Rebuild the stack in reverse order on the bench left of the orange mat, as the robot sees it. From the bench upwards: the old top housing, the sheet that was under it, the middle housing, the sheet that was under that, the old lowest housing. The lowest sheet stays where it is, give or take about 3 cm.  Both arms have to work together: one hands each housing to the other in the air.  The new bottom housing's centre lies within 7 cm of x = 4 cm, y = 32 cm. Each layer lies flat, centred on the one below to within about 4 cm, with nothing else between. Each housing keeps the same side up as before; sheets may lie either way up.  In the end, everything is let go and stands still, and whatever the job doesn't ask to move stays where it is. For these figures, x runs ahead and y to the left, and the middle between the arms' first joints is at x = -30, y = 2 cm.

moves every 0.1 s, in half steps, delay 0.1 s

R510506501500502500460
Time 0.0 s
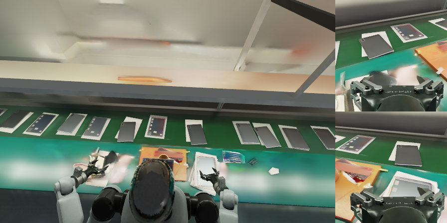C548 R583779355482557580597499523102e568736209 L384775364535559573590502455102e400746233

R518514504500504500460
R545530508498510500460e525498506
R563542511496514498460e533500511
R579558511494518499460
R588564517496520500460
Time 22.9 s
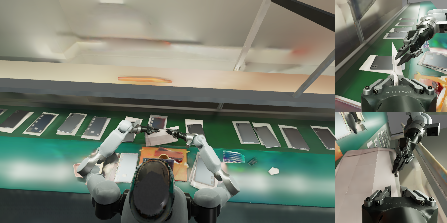C548 R504752429411514544497403524016e604745308 L492753424585546524522510403009e380731331

R587518503466528525500 L444506507489476491492
R585526505462530529500 L422508505485468487492
R585520505464530529500 L410510502479462484492e449496422
R587522509462530529500 L396510503476456482492e446488414
R583520507464530529500 L390510501474454482492
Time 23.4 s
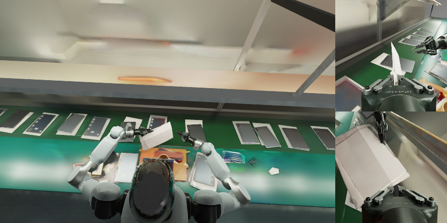C548 R529759431423511563529418550010e613741295 L475753425582540540547492412009e371731316

R585520509464530529500 L388512500474454480492
R585518507464530529500e506500457 L388510500474454480492
R588520500464532529500e508498453 L391514493474454482492e459456419
R588520492465532531500 L395510489474454482492e457440423
R591524480470534527500 L409514472474454482492
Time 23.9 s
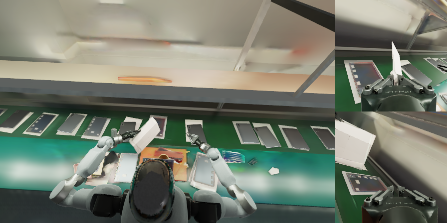C548 R555768432442518579567456559010e617738281 L445754425566536566575458449009e361725291

R596522472476536524500 L422516458474454480492
R597530456480538524500 L442518435483466485492e486460407
R600532447484542523500e499488416 L451512424491474493492e501478396
R597536434484542523500e492490408 L468518404494480497492
R594536428484542525500 L479514393497480494492
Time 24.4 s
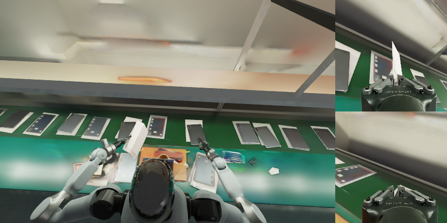C548 R582778421470525592592483535010e619733264 L430757409548538579579442479009e361718264

R585538418482542522500 L490516380497480494492
R579540411482542520500 L499516372497482494492
R562538402481534512500 L505516365497482494492
R553542397478528506500 L505516365497480494492
R543542392476526504500e473472418 L497536398498486496492
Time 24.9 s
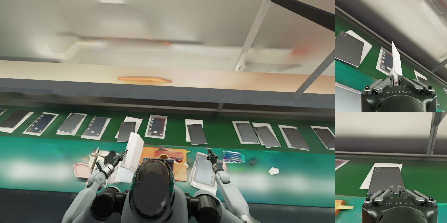C548 R603791396498540592600499503010e616727242 L428761377535537586578437495009e377717229

R536542386476526504500e461480417 L488558431498494498492
R530542381476528504500 L455570466
R530542381476528504500 L427574486e504508500
R522548402480522504500 L415574497e497520510
R519554422484518503500 L416578499
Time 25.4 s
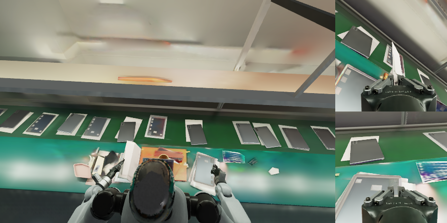C548 R613804366517559579598499480010e608721226 L419774368535535587576436496009e386713219

R509542459492510503500 L420582499
R501532486e486518495 L426586498
R498512504e490516499 L435598495494498503492
R499500506 L442598497
R499494506 L457592496
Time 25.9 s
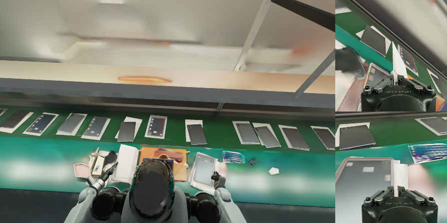C548 R614812360520563575597498476010e605722223 L405790369534535587577436496009e383719224

R498494504 L469588495e506542522
R498494504 L481566494e509534513
R496494504 L486544495
R496494504 L492524497
R498496504 L496514496
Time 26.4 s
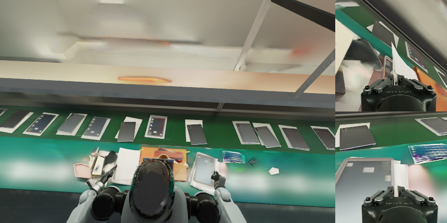C548 R614812361520562576597499476010e605722223 L400804369534536587577436497009e384727228

L496510496
L496508496
L496508494
L498506496
L498506498
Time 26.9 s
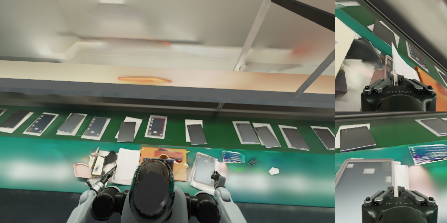C548 R614811361520562576597499475010e605722223 L400805369533537587577436497009e384727229

L498504498
hold
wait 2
R500510498 L500500500500500500516
R502522498 L500500500500500500516
R502524496 L472478502500500500513
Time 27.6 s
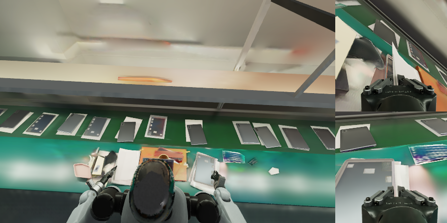C548 R614812361520562576597499475010e605723223 L399806369533537587577436498015e383727229

R502518498 L444456503
R500510500 L456464506
R500504500 L486490501
R500502498500498500490
R500502498500498500490
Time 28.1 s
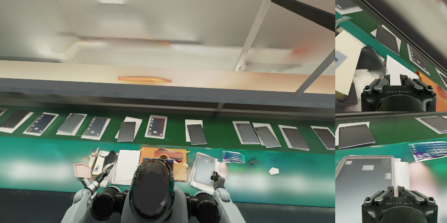C548 R614815361520562576597499475007e605724224 L392800369533537587577437498024e381723229

R502502498
R502502498
hold
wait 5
R502492500 L505492510502500504487
R502480500 L510486519503500508487
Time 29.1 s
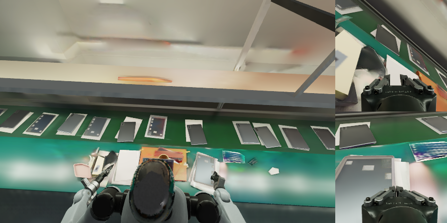C548 R614815361519562576597499476003e605723223 L392800369533537587578437498021e381724229

R497452506 L524466544507502515491
R493426517 L534450565510502521500
R478412552512494499498 L545434584512504525500
R465412579520488498498 L552428594515504529500
R454416600524482498498 L555422598515504531500e488536545
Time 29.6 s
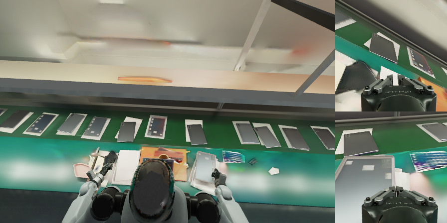C548 R612800368517559579598499479003e607722225 L399790385525538589589455494012e379727235

R447420611524480498498 L556422596515506531500
R447424613524482498498e517546561 L554422596515506529500
R448424615526482498498e513550563 L554426594515504529500
R445428609526482498498 L558430587515504531500
R441430605524480498498 L563434581515504531500
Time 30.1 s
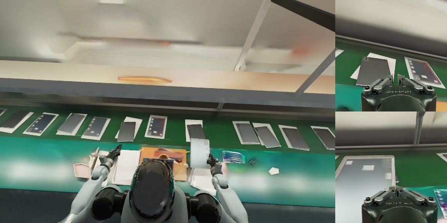C548 R600785393506543590600499494003e611729237 L409775407518534592597480488012e375735249

R430440592522482498498 L572444568513504529500e501542580
R423444585524482498498 L581450559512504527500e511546579
R406456570514492501498 L590458546507500513500
R399464561506502501498e453584566 L597466536502496502500
R376464551504502504498e433592564 L611474525
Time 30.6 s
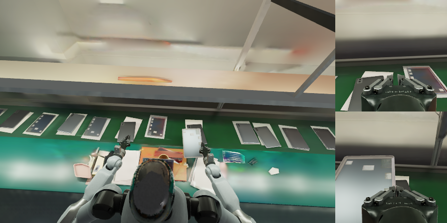C548 R582774413497530595600496505003e610741254 L428765422511530595599502487012e377746269

R367468543504504506498 L618478516502498498500
R361472536504504506498 L621486508502496500500
R356476532504502504498 L625486505502496500500
R356478530504502504498 L625490503502496498500
R358480530504502504498 L621492504e583540559
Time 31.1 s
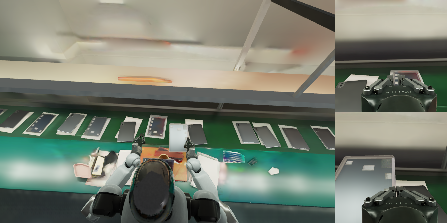C548 R548770423502529596600496499003e589762272 L460761426507529595600501492012e397763285

R372484527502502504498 L609498503500496500500e571528556
R386486524502502504498 L595496504
R421486517 L566498502
R447488513e486502543 L538500503500498500500
R481488508e507496532 L512500503e498496526
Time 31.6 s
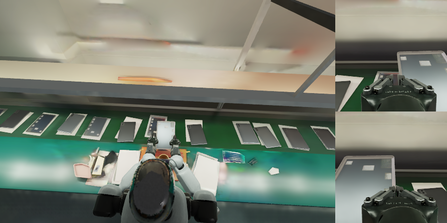C548 R525769427503529596600498498003e573769283 L481761426505529595600501494012e412768294

R490486505 L504500502e486492521
R500490502 L494496504
R498490502
R498490502
R498490502
R498492502
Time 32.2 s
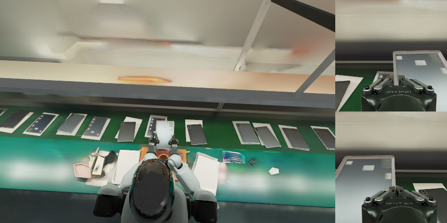C548 R523769428503529596600497498003e574769286 L482761426505529596600501495012e412768297

R498494502
hold
hold
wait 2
L498520504498498498500
L497538510
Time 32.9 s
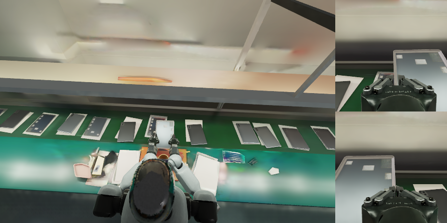C548 R523768428503528596600498498003e574769286 L481762427504529596600501496012e412768298

L499538508e483492510
L501528506e477490516
L501510506
L502506502
L500506500498500500489
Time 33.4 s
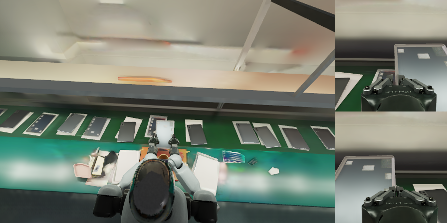C548 R523768428503528596600498498003e574769286 L481767428504529595600500496012e409767299

L500506500498500500489e493496507
L500504500500500500495e493496507
hold
hold
hold
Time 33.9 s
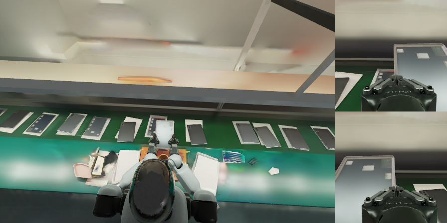C548 R523768428503528596600498498003e573769286 L482767428504530595600500496003e409766300

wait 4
R502500500500502500514
R502500500500502500512
R502500500500502500508
R502506500 L504492500
R500506498 L504492500
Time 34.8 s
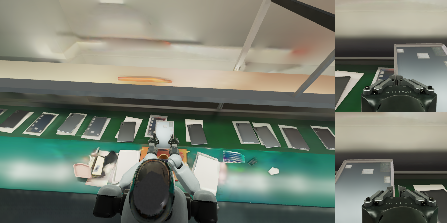C548 R523767428503528596600498497013e573769286 L481769428503531595600501496003e408766300

R500504498 L504492500
L504494500
R499494494 L502496500
R499482490
R533478483498498500512e548484496 L488498499
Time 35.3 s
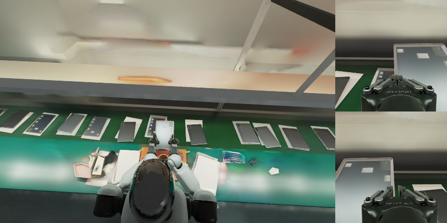C548 R523767427504528596600497497013e575768285 L481768428504530595600500496003e407766300

R566478478498496500512e581470481 L474500498
R611486480502498498508 L435502495e437476485
R623502477500496500500 L409502494e415464473
R636514476498496498500 L381498492
R636510476500496496500 L373498489
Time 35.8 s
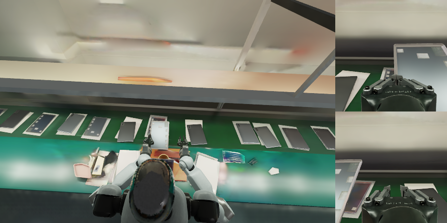C548 R544765422499529596600499501024e593760277 L467768427504530595600500495003e395760295

R634510474500496496500 L365496490
R632514475498496498500 L367496489
R626518467498496496500 L368500487502500502498e428432430
R619524460498496496500 L370504485e442432427
R604534445494502499500 L379516472
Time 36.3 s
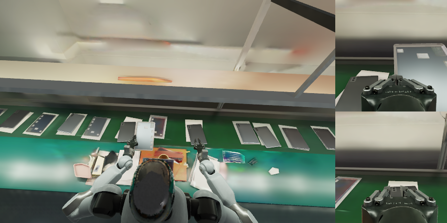C548 R575768416495529595600499506024e613740260 L435768424505529596600500494003e373743280

R597538435490506499500 L387522466500498504498
R573544419486512499500 L407540448490498505498
R567546412484518499500e483470423 L416548437482498504498
R545552398482518504500e468480412 L439552423480500502498e484442435
R543552392484520503500 L452556414478500502498e498454430
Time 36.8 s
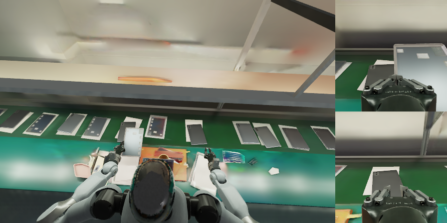C548 R596778397504539592600499496024e617725242 L411777411504536593600501495003e361724265

R536556386484520503500 L463568401476498502498
R536556386484520503500 L467570398476498502498
R536556384484520503500 L473574392476498500498
R536554386484520503500 L471572394478498502498e516466434
R538556384482520504500e442472431 L476572408480498502498e518478448
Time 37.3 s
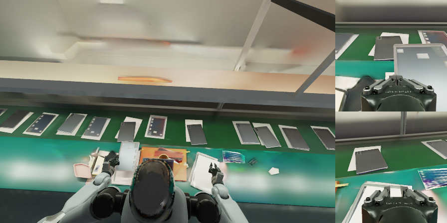C548 R607794365520553582597501476024e605717221 L401796383503556583600501496003e362713249

R538554386484520501500e440474435 L477570424482498502498
R530560405486516503500 L482566457490500501498
R524566426488512503500 L490564481
R515552461494506501500 L491546493
R503538484 L494532495e510520497
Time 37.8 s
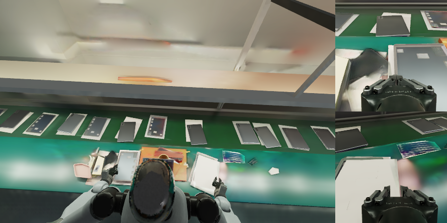C548 R614809343529562573593499464024e597713211 L399811373503563578600501496003e364712244

R498516500 L496516498500498500514e508514495
R498504502 L496508498500498500509
R500500502 L494502499498500502506
L494504497
L494504499
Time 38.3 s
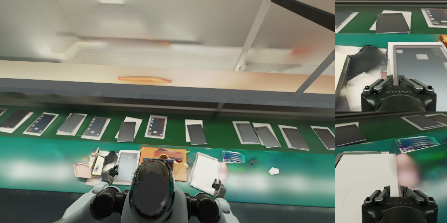C548 R615811343529562573593498464024e596714211 L399813373502562578600501496011e365714244

L494504499
L496482498
L496462498
L502468502
L504488502
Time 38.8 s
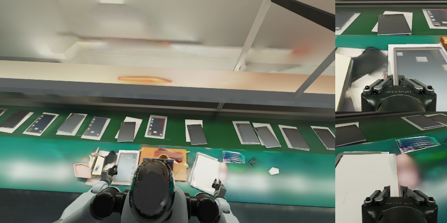C548 R614811343529562573593499464024e596714211 L398809372502563578600502496011e365711243

hold
hold
hold
hold
hold
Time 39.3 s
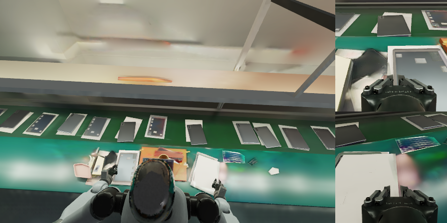C548 R614811343529562573593499464024e596715211 L398808372502563578600502496011e365711243

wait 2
R500512502
R500526502
R500530500
R500524500
R500512500500500500475
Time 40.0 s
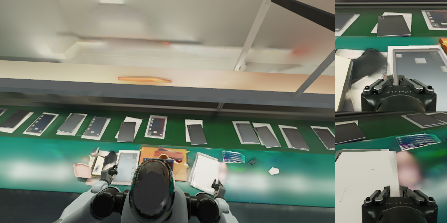C548 R615815344529562573593499464024e596717212 L398808372502563578600502496011e365711243

R498504500500500500475
R498502498500500500486
R500502498500500500492
R500502498500500500492
R500502498500500500492
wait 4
R496488502502498498492 L507490507504500498529
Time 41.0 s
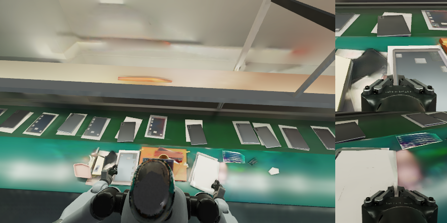C548 R614816344529561573593499464009e596717212 L398808372502563578600502496011e365711243

R494476504503494494492 L513482513506502496529
R487444509511488485492 L531458529509504493520
R481420512516482479492 L544438542513504491506
R473400514520476474492 L561416557519508488500
R469388515522474472492 L566408563523508486500
